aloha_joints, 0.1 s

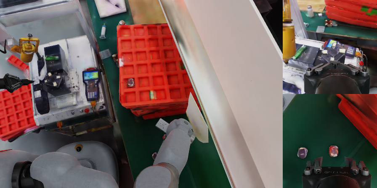R joints -42 -31 -53 100 37 -2 -38, 90 -645 110, 1 1 -100, 74 -67 0, 59. L joints -24 -32 78 -114 -76 30 11, 444 8 225, 25 -66 -71, -94 -34 -1, 0. Camera 35 -502 1168, 28 -3 -96, -13 -99 0
[-0.425, -0.566, 1.367, -1.996, -1.326, 0.525, 0.195, 0.00, -0.730, -0.549, -0.928, 1.738, 0.649, -0.034, -0.655, 0.58]

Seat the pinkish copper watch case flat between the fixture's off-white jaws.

[-0.425, -0.566, 1.367, -1.996, -1.326, 0.525, 0.195, 0.00, -0.745, -0.451, -0.959, 1.685, 0.620, -0.049, -0.595, 0.59]
